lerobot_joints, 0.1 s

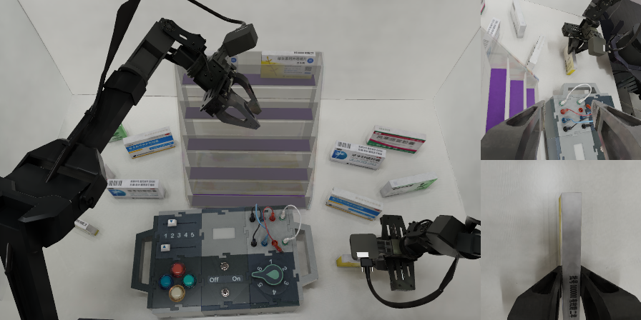R joints -10 7 59 28 23 -126, 228 -288 51, 7 19 -98, 100 2 8, 12. L joints -18 28 -25 -53 93 70, 408 -3 333, -31 -74 -60, -93 11 34, 42. Camera 14 7 862, 49 2 -87, 3 -100 0
{"right_j1.pos": -9.9, "right_j2.pos": 7.0, "right_j3.pos": 59.4, "right_j4.pos": 28.2, "right_j5.pos": 22.8, "right_j6.pos": -126.3, "right_grip.pos": 18, "left_j1.pos": -17.6, "left_j2.pos": 27.6, "left_j3.pos": -25.0, "left_j4.pos": -53.0, "left_j5.pos": 92.5, "left_j6.pos": 69.7, "left_grip.pos": 63}

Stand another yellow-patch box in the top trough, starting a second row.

{"right_j1.pos": -9.9, "right_j2.pos": 7.0, "right_j3.pos": 59.4, "right_j4.pos": 28.2, "right_j5.pos": 22.7, "right_j6.pos": -126.3, "right_grip.pos": 10, "left_j1.pos": -17.6, "left_j2.pos": 27.6, "left_j3.pos": -24.9, "left_j4.pos": -53.0, "left_j5.pos": 92.5, "left_j6.pos": 69.7, "left_grip.pos": 65}
